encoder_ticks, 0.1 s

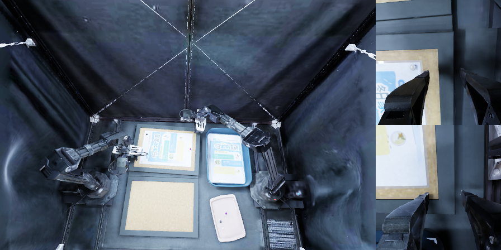R joints -47 37 -19 18 64 -50, 356 -59 48, -8 30 -95, 99 -7 -10, 43. L joints 50 -9 45 -11 62 148, 147 302 64, -24 -3 -97, 5 100 -5, 43. Camera -211 11 1238, 44 -2 -90, 2 -100 3
1510,2466,1830,2257,2778,1484,43,2622,1946,2563,1923,2756,3731,43

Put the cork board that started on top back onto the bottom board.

1507,2460,1816,2265,2783,1481,44,2622,1946,2564,1921,2758,3733,44
